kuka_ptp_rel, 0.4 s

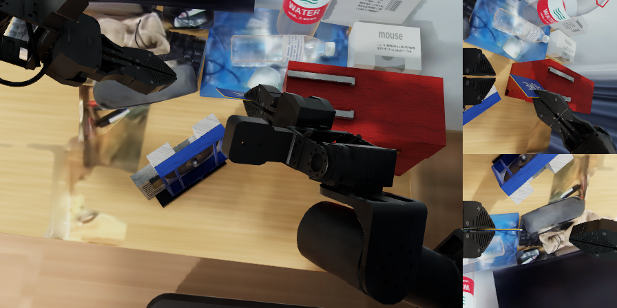R joints -31 -19 57 -131 65 69 79, 457 45 242, 57 44 -69, 80 -12 59, 3. L joints -47 67 -35 -111 39 43 -62, 463 187 275, 17 -70 -69, -97 -24 0, 3. Camera 155 49 835, 33 4 -94, 11 -99 0

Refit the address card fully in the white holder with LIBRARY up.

R: PTP_REL {A1 -10.10, A2 1.02, A3 -13.19, A4 9.12, A5 -22.46, A6 3.19, A7 16.99}
R: GRIP(0.0)
L: PTP_REL {A1 4.27, A2 -5.53, A3 0.99, A4 9.92, A5 3.13, A6 -18.07, A7 -7.55}
L: GRIP(26.4)
